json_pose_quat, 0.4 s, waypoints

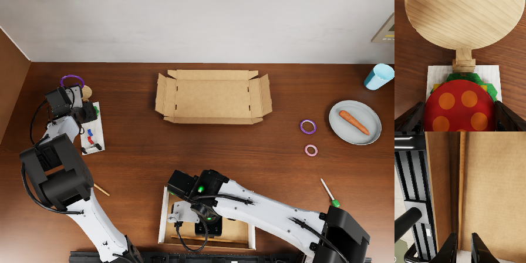R 103 36 112, -25 1 -97, 97 -4 -25, 14. L 507 495 43, 62 19 -76, 28 -96 0, 57. Camera 42 55 868, 42 2 -91, 2 -100 -1
{"right": {"position": [0.103, 0.036, 0.112], "rotation": [0.092, -0.715, -0.688, 0.090], "gripper": 0.014}, "left": {"position": [0.507, 0.495, 0.043], "rotation": [0.051, -0.928, -0.134, -0.344], "gripper": 0.057}}

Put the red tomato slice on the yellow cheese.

{"right": {"position": [0.115, 0.034, 0.114], "rotation": [0.091, -0.717, -0.685, 0.092], "gripper": 0.013}, "left": {"position": [0.506, 0.494, 0.041], "rotation": [0.050, -0.930, -0.130, -0.339], "gripper": 0.074}}
